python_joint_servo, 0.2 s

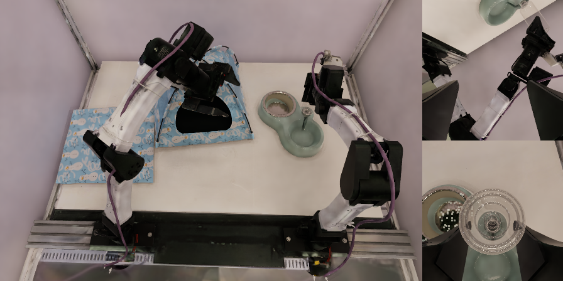R joints 0 94 66 -5 8 6, 470 -333 165, 83 -15 -54, -18 -98 0, 54. L joints -37 114 141 -87 15 -106, 309 -16 333, 23 -48 -84, 85 -32 42, 88. Camera -181 8 945, 50 3 -87, 3 -100 -1
right.servo_j([0.003, 1.648, 1.156, -0.082, 0.148, 0.097])
right.gripper.move(0.054)
left.servo_j([-0.650, 1.987, 2.455, -1.517, 0.256, -1.844])
left.gripper.move(0.088)

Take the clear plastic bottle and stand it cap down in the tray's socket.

right.servo_j([0.013, 1.659, 1.092, 0.003, 0.156, 0.104])
right.gripper.move(0.042)
left.gripper.move(0.089)
